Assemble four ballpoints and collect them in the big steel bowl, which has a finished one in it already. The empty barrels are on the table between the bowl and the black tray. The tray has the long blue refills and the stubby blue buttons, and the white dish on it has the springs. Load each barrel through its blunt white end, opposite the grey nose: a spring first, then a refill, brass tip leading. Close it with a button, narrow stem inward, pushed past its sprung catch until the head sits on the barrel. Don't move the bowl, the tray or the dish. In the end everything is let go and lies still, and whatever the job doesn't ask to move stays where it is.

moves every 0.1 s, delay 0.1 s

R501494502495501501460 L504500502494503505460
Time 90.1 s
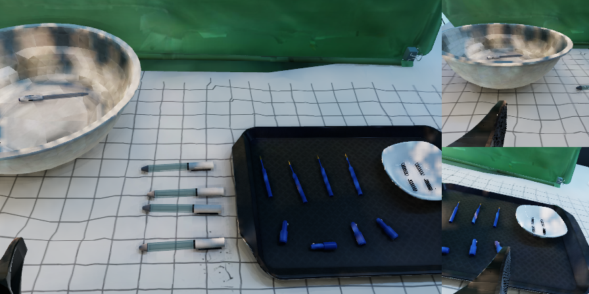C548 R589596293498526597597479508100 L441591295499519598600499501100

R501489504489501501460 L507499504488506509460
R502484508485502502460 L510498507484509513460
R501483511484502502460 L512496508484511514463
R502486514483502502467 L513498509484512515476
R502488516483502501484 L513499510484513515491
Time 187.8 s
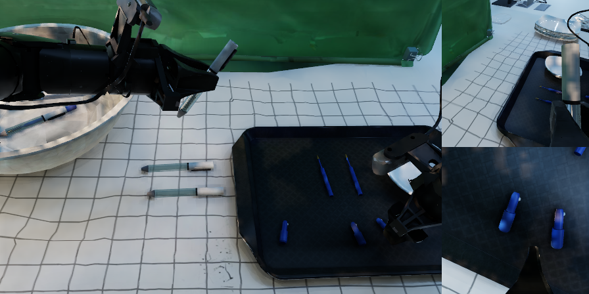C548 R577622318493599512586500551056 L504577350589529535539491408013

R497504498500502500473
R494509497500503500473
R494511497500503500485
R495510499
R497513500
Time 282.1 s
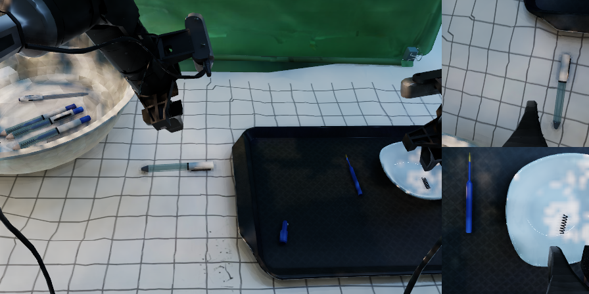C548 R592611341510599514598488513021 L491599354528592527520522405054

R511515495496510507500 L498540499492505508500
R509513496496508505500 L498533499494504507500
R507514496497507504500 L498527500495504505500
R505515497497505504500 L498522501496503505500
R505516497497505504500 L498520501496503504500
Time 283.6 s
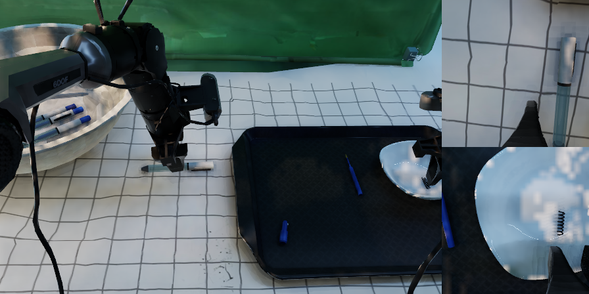C548 R597619339502600508600499497021 L490623353518598510512508401054

R501506498
R501506498
R501506498
R501504498
R500502498
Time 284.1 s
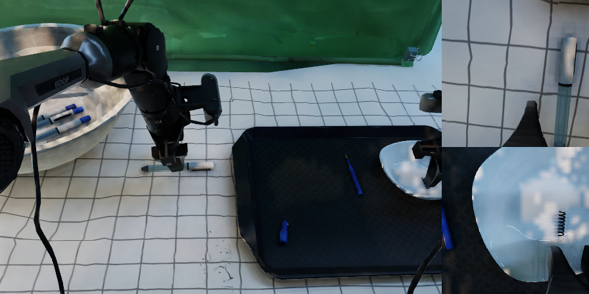C548 R597620339501600507600499496021 L490623354518598510511508401054

hold
hold
hold
hold
R500506506495500500494 L500506499497501493476
R501512513490499500494 L501513498493502487476
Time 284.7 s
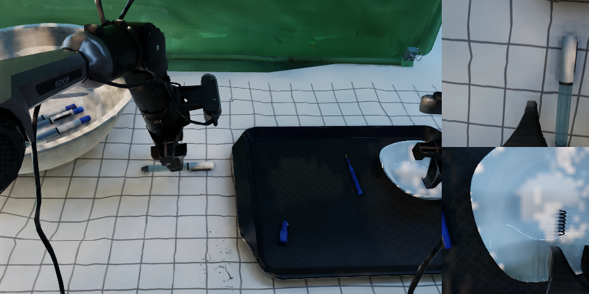C548 R597621339501600507600499496019 L490623354518598509509508401044

R501513517489499500500 L501514498492502485486
R500511517490500500500 L500514498492501487500
R499509510494500500500 L500517497495500492500
R499507504497500499500 L500520497497499495500
R499506500 L500517498498499497500
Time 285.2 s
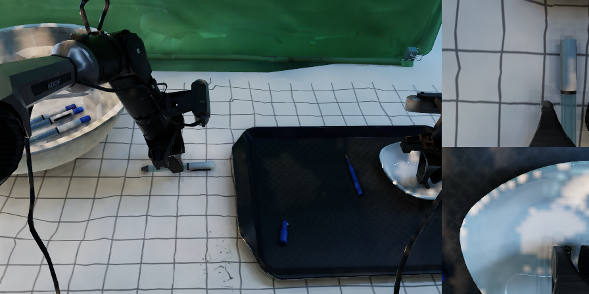C548 R597627345500600496600500496016 L491629353532595501506499400032

R498506501 L499514499499498498500
R499506501 L499509501499497498500
R499505500 L499507501499497499500
R499505500 L498506500
R499505500 L498506500
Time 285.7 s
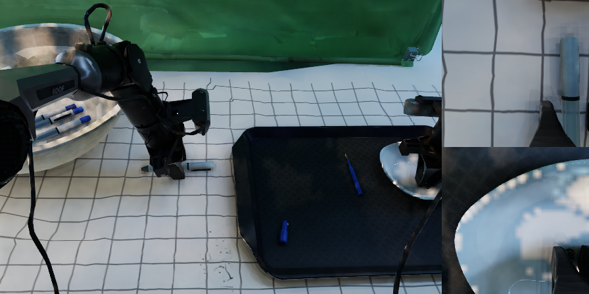C548 R597628345500600495600500496016 L491631352532595500506498400031

R499505500499499499485 L498506500499498499469
R499504500499499499485 L498506500499498499469
R499504499 L498505499499498499484
R499504499 L498506499499498499488
R499504500 L498505498499498499488
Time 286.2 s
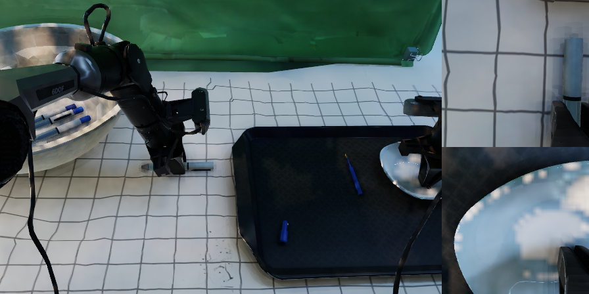C548 R597628345500600495600499496005 L491631353533594501507499400013

R499504499 L498505498499499500488
R499497500 L497490498501500500490
R499491500 L496475497502500499490
R499488500 L496468497503500498490
R500487503 L499455500505499495490
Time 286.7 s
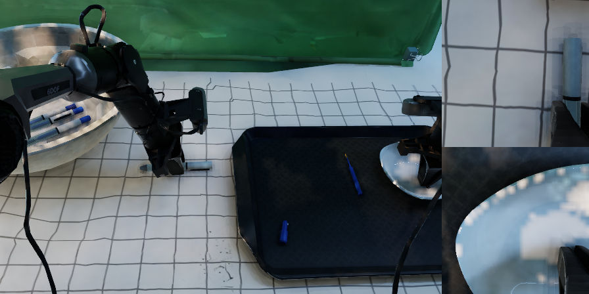C548 R597628346501600495600499497005 L490630352534594502509499400013

R500486507 L503445501507498491490
R501486508 L505449501506498491490
R501490509 L509451500505497487490
R501493509 L512453498504496484490
R501496507 L514453497504495481490
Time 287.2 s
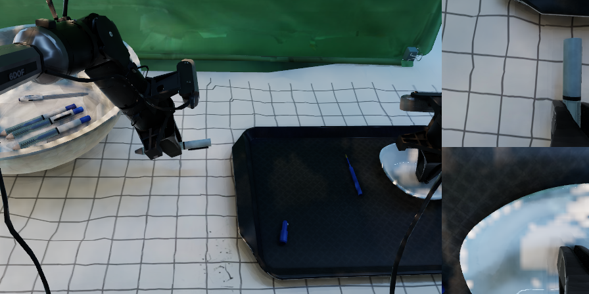C548 R597628349501600494600499497005 L491615353545589508514502401013

R500497504 L515453497505494480490
R500497502 L515452498505494479490
R500497501 L515452499505494479490
R500497500501500500514 L515451501506493479490
R500497500501500500511 L515451500506493479490
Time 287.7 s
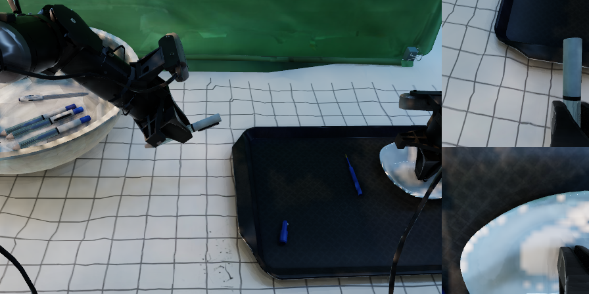C548 R597628349501600494600499497008 L496603350566574514524498403013

R501497500501500500507 L515451500506493480490
R502497500 L514451500506493480490
R502497500 L510461501506495486490
R502496499 L509463500505496486490
R502494498 L509464499505496487490
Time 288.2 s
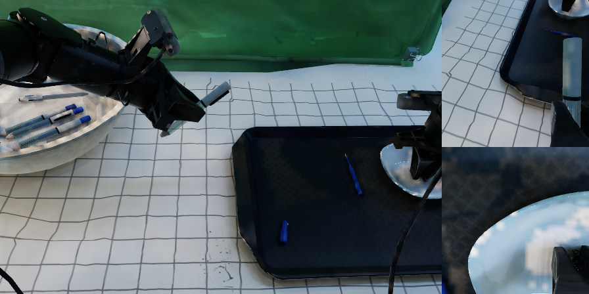C548 R596628349501600494600499497015 L500592350579557523532494406013

R502493497 L509463499505496487490
R502493498 L507468500505498491490
R502493497 L506470500505498492490
R501493495 L505472499505498492490
R501493494 L505472499505498492490
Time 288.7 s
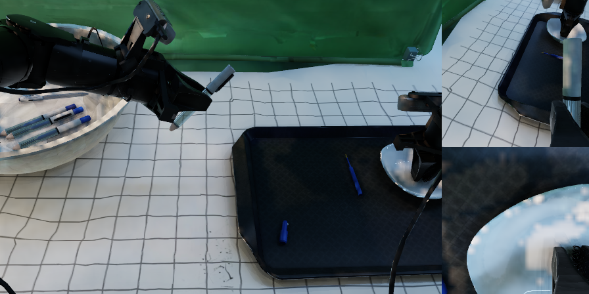C548 R596628347501600493600499497015 L502586350583547528536491407013

R502493496 L505471499505498492490
R502492497 L505471499505498493490
R502492497 L505472499505499493490
R501492498 L505473498505499494490
R501492500 L504476498505500495490
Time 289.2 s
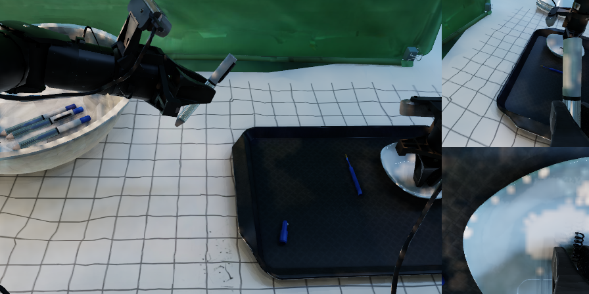C548 R596628345501600493600499497015 L503583350586541531539488409013

R502493502 L504479498505500497490
R502493502 L503480498505501497490
R502492503 L503481498505501498490
R501494502 L503481498504501498490
R501496501 L503481498504501498490
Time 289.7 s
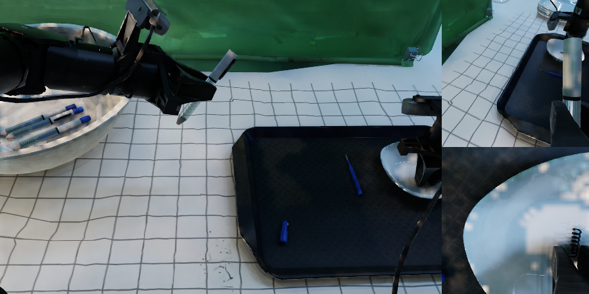C548 R597627345501600494600499497015 L503581350586539532539489409013

R500498501 L503484498503501498490
L503488499503501498490
L503492499
L502495499
L501497499
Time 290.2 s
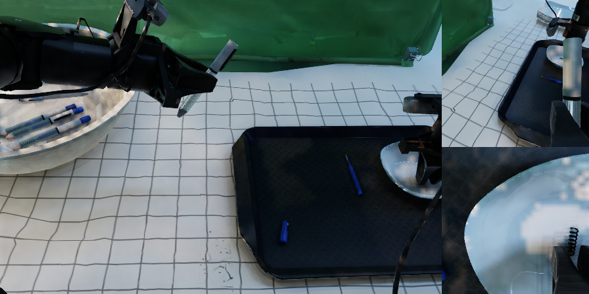C548 R597627345501600494600499497015 L504578350587537534539491409013

hold
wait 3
R500504502
R501508503
R501510503
R501512502
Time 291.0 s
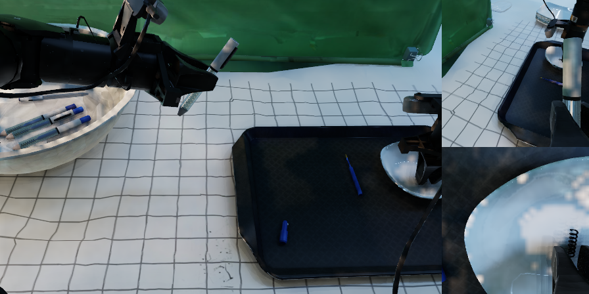C548 R597627346501600495600499497015 L504577350587537533539491408013

R501509500
R501507499
R500506498498501501485
R500506498498501501485
R500506498
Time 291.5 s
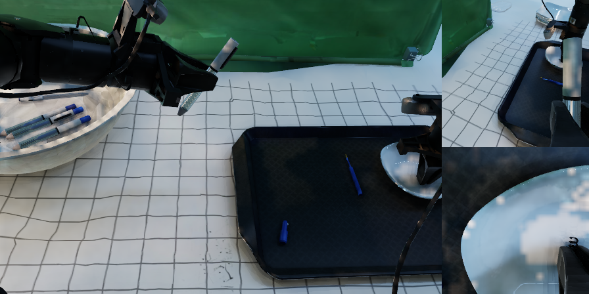C548 R597628346501600496600499497005 L504577350587537533539491408013

R500505498
R500505498
R499482498503499499496
R497459499508499499496
R483448501514495496496
R471443505519491494496
R474462504513469492496
R484479503506449491496
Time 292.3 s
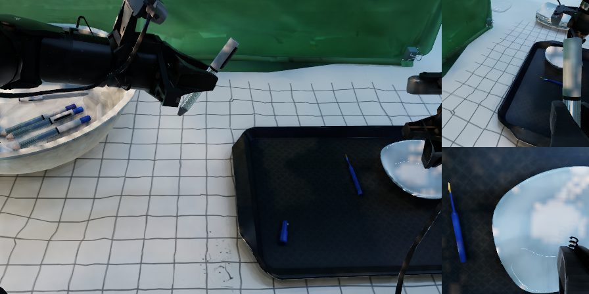C548 R591614347504599511600495507005 L504577350587537533539491408013

R494490501501434488496
R498493500500429487496
R498493501500428487496
R498491502500428488496
R498491502500428488496
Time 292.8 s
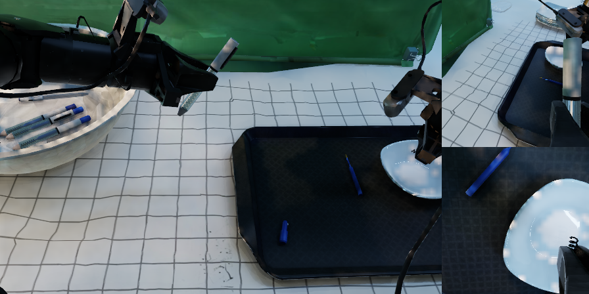C548 R591614347505599512550487586005 L504577350587537533539491408013

R498491502500427487496
R484479504506447487496
R470467506514466488496
R459458508519480490496
R455455508521484492496
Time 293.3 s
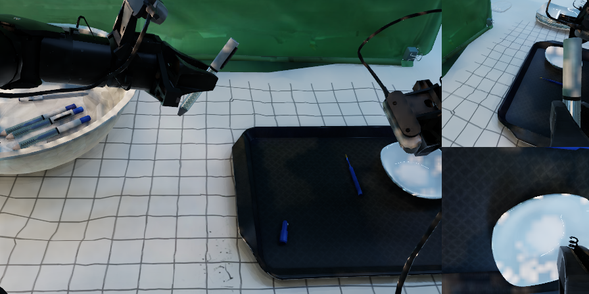C548 R585607349509597524480478596005 L504577350587537533539491408013

R456455508522486492496
R457455507522487492496
R457455507522488492496
R457455506522488493496
R457454506522487493496
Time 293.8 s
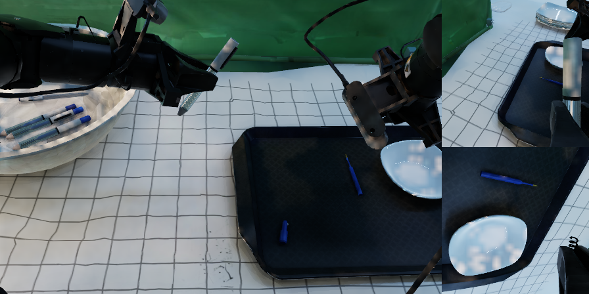C548 R567592352512585551459457581005 L504577350587537533539491408013

R457454506522487493496
R456453506522487493496
R455451506522487494496
R455448506523486494496
R455447506523486494496
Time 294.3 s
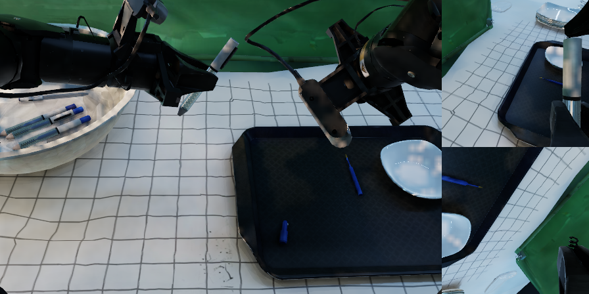C548 R550579355510568573439446558005 L504577350587537533539491408013

R454447506523486495496
R454447505523486495496
R453450505522486494496
R453451504521486494496
R452452504521486494496
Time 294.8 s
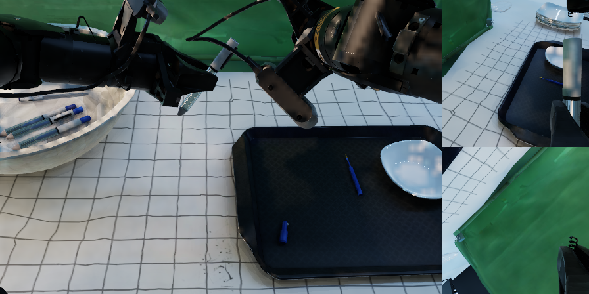C548 R532562358500544590424441529005 L504577350587537533539491408013

R451453503521486494496
R463471499515490497496
R475488495509494500496
R486498494504498502496
R490502494502499502496
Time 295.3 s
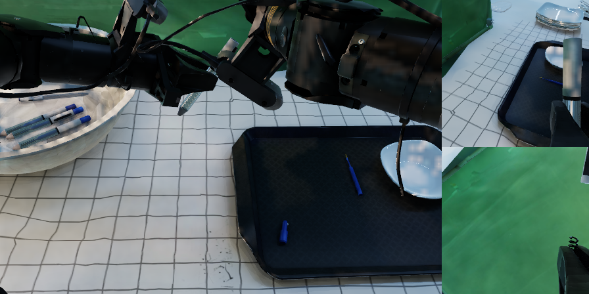C548 R519555359491529595419443510005 L504577350587537533539491408013

R492502494
R493501493
R493500493
R493500493
R494500494
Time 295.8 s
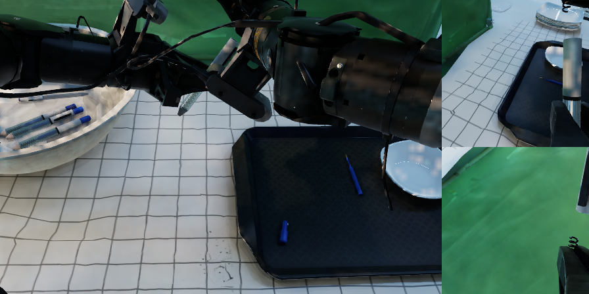C548 R517559358490529595419443509005 L504577350587537533539491408013

R496497495
R497495495
R498493495
R498493495
R498493496
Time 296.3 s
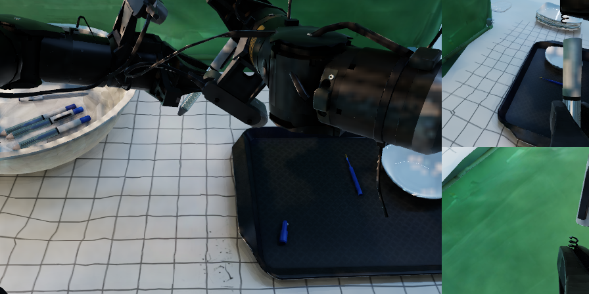C548 R516560357490529595419443509005 L504577350587537533539491408013

R498492496
R499493496
R501494497
R502494498
R502495499
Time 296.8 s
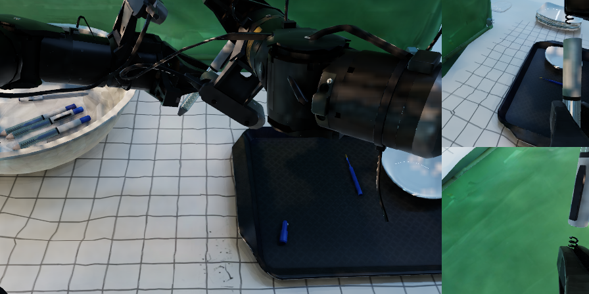C548 R515559356489528595419442508005 L504577350587537533539491408013

R501497500
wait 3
R499502499
R498504498
R497507497
R497509497
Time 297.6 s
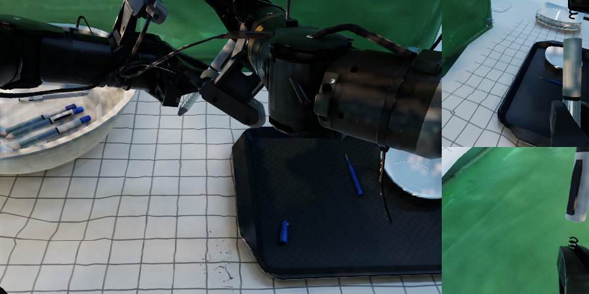C548 R515559356489527596419441508005 L504577350587537533539491408013

R498507498
R499506500
R499505501
R499505501
R499505501
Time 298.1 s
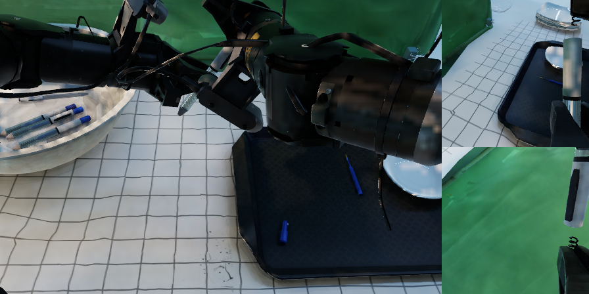C548 R515559355489527596420441508005 L504577350587537533539491408013

R499505501
R499505500
R499504500
R500503500
hold
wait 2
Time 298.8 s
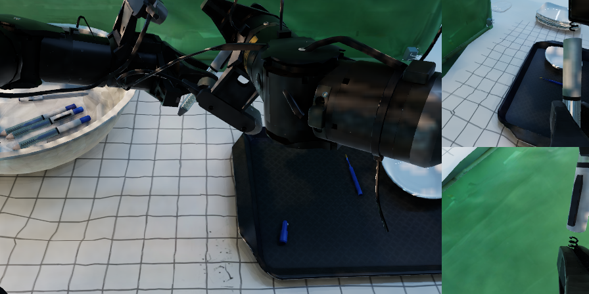C548 R515561355489527596419442508005 L504577350587537533539491408013

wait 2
R499501500
R499502500
R498503500
R497503499
R497503499
R497503499
R498502498
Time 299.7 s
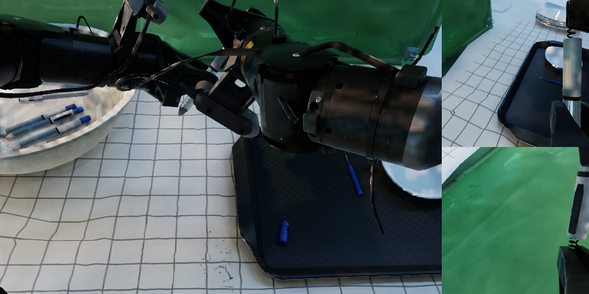C548 R514562355489527596419441508005 L504577350587537533539491408013

R497501498
R497501498
R497501498
R498501499
R499501499
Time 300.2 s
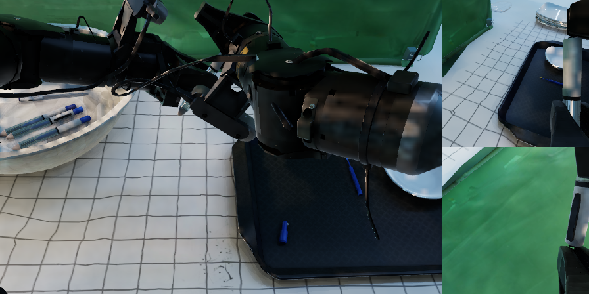C548 R513563354489528595419442508005 L504577350587537533539491408013

hold
hold
hold
hold
R499500500500500500516
R499500500500500500516
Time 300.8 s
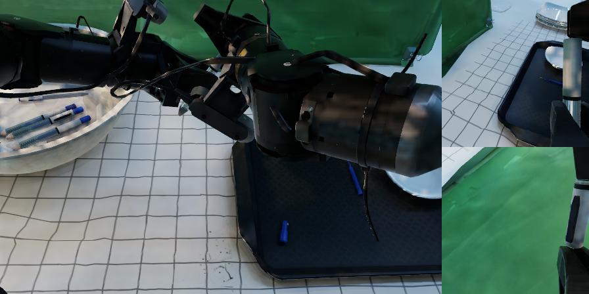C548 R513563354489528596419442508009 L504577350587537533539491408013

R500500500500500500511
hold
hold
hold
R515497502497502502500
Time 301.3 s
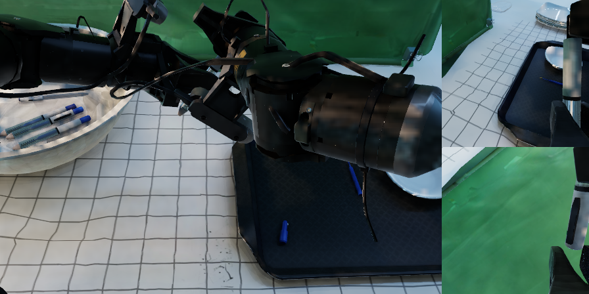C548 R513563354489528596419442508019 L504577350587537533539491408013

R530494505494504503500
R530494504494503503500
R530505502490506505500
R527519497486508508500
R528530495483510509500
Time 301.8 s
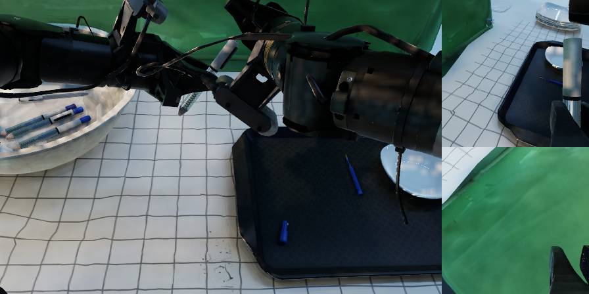C548 R523564355495537593423440520019 L504577350587537533539491408013

R530533494481511510500
R533532494481512509500
R534531493481512510500
R533531493481512510500
R532531493481512510500
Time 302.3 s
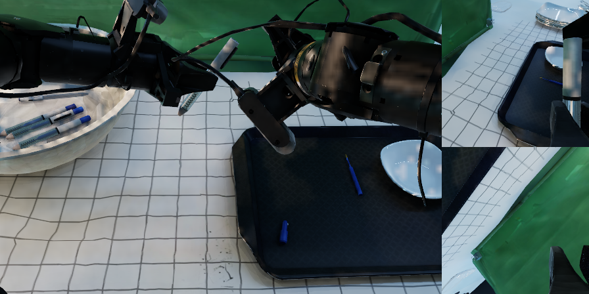C548 R535578353504560580436440548019 L504577350587537533539491408013

R531531493481512510500
R531532493481512509500
R530532492481512510500
R529533492481512510500
R519524495489527521500
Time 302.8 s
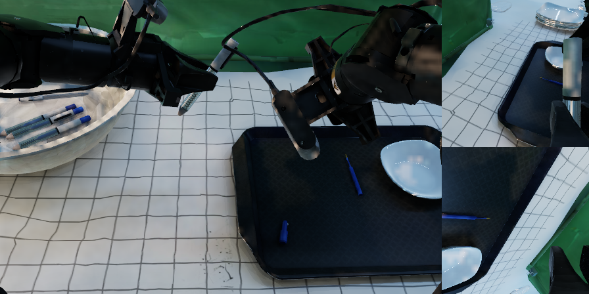C548 R548591350509579560455449574019 L504577350587537533539491408013

R509514497496542531500
R502506499502554538500
R501503500504559541500
R501502500505561541537
R502502500505561541537
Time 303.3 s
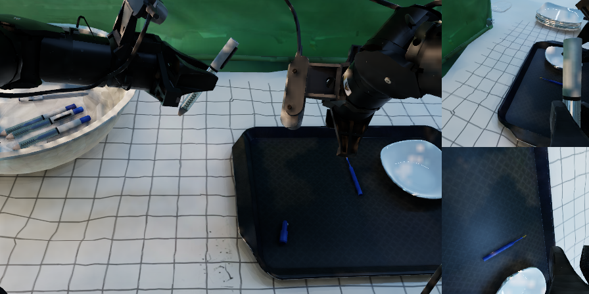C548 R551594349509583554536446576034 L504577350587537533539491408013

R501502500505561541523
R501502501505560541505
R510512499498545530500
R519523496490530520500
R527532494483518512500
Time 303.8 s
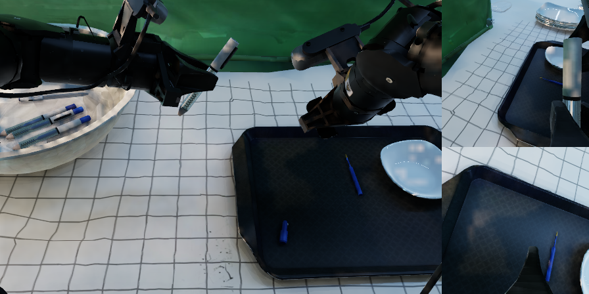C548 R552597348509587549594477524056 L504577350587537533539491408013

R529536493481514510500
R528534493481512509500
R524529494484510509500
R518521496488508508500
R512516499492505506500
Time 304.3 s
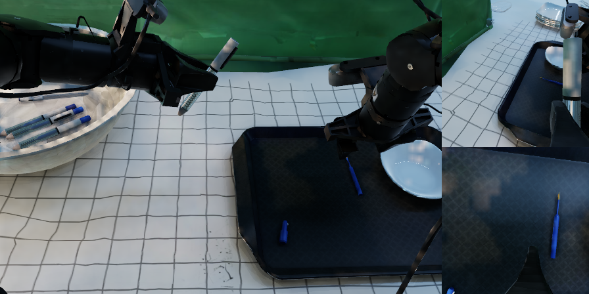C548 R564610344506597524599491510056 L504577350587537533539491408013

R508514501494504505500
R506513502496503504500
R505511502497502504500
R504509502498502503500
R504508502498502503500
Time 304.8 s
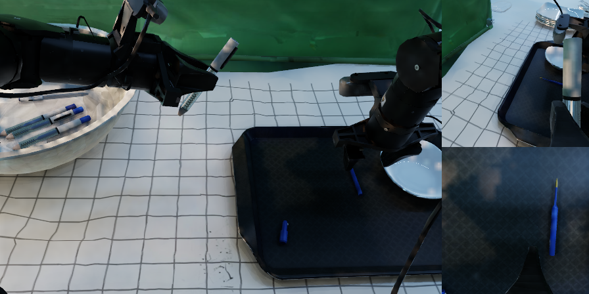C548 R567615344503599516600496506056 L504577350587537533539491408013

R504508502499502503500
R504509502499502503500
R504508502499501503500
R502506503
R501503503
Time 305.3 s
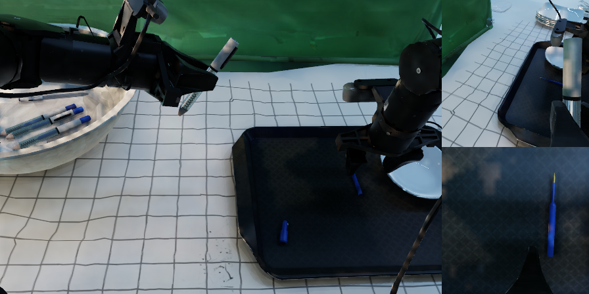C548 R568618343502599513600497504056 L504577350587537533539491408013

R500502504
R500501504
R500501504
R500501504
R501501503
R501501502
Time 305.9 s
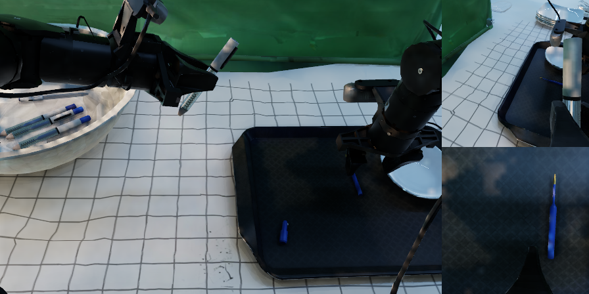C548 R568618344501599514600499504056 L504577350587537533539491408013

hold
hold
hold
hold
R496508501500501500468
R493517502500501500468
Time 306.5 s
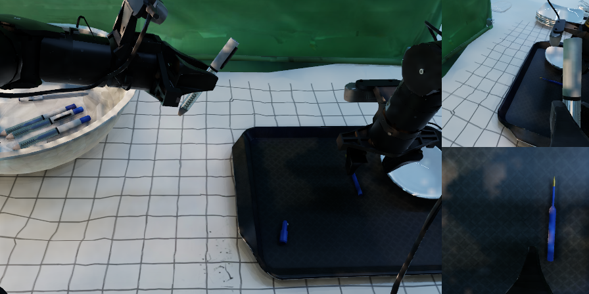C548 R568619344500599514600499504043 L504577350587537533539491408013

R493523503500501500482
R494525503
R495521502
R496516501
R496512500
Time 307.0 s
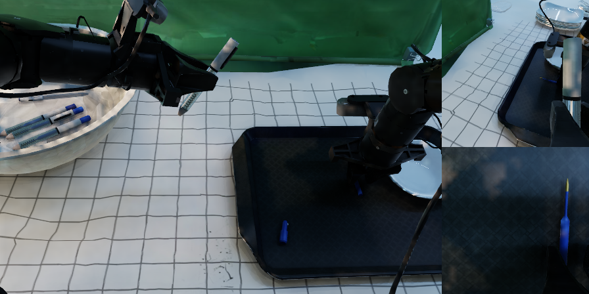C548 R568628345500599513600499503025 L504577350587537533539491408013

R496509500
R496508500
R497509499
R497509498
R497509497
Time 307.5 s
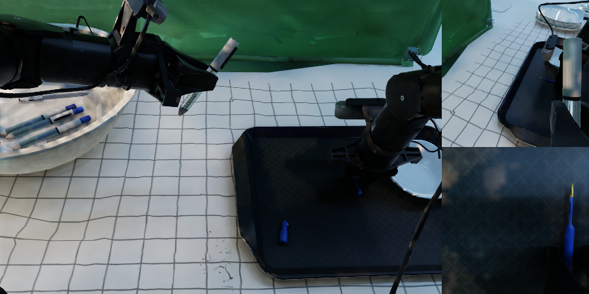C548 R567629346500599515600500503025 L504577350587537533539491408013

R497508496498500499475
R498508496498500499475
R499508495497500499490
R500509495497500499500
R500508495497500499500
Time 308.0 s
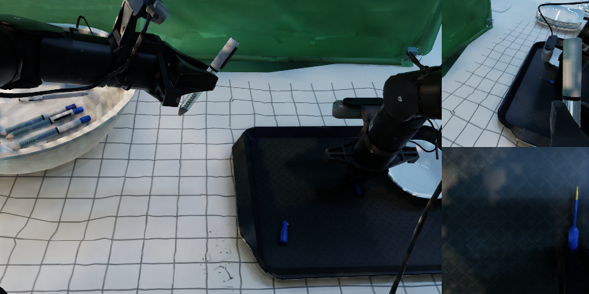C548 R566629346499599516600500503006 L504577350587537533539491408013

R501508495497500499500
R500484496498499499496
R499461496499499498496
R490443501506496498496
R479428509515493498496
R481442511516470494496
R488462508511450488496
R496479504506436483496
